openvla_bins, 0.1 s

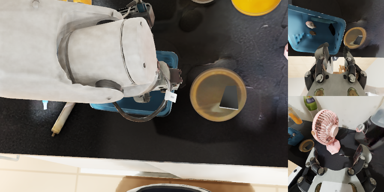R 372 -43 493, -23 -78 59, 94 -34 -9, 120. L 31 -20 641, 30 10 95, 95 -14 -28, 42. Camera 699, -23 -28 -93

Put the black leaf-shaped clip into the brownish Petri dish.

128 128 128 128 128 128 255 112 127 132 117 119 118 89
